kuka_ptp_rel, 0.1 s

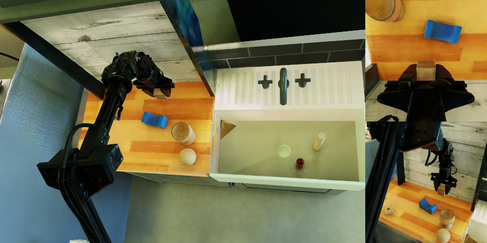R joints 9 44 -20 1 65 6, 428 69 157, 0 0 -100, -4 100 0, 28. Camera 162 -243 792, 27 34 -90, 14 -94 -31

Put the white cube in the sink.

PTP_REL {A1 -0.24, A2 -1.14, A3 0.33, A4 -0.01, A5 0.93, A6 -0.20}
GRIP(0.0)
